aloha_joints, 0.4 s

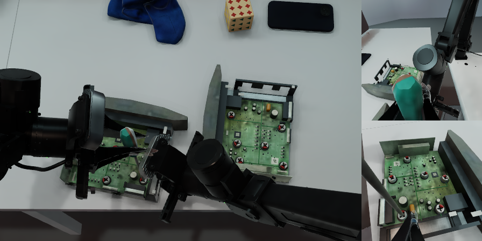R joints 54 95 40 22 -9 -10, 230 70 64, 33 77 -55, 92 -39 1, 0. L joints -16 65 54 -33 66 47, 218 80 253, 2 -96 -27, -100 -2 -2, 19. Camera 11 -2 847, 38 2 -93, 0 -100 -2
[-0.278, 1.135, 0.936, -0.572, 1.145, 0.815, 0.22, 0.944, 1.659, 0.702, 0.391, -0.156, -0.183, 0.00]

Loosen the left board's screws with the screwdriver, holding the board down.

[-0.388, 0.921, 0.752, -0.260, 0.784, 0.374, 0.00, 0.942, 1.664, 0.697, 0.356, -0.146, -0.181, 0.00]
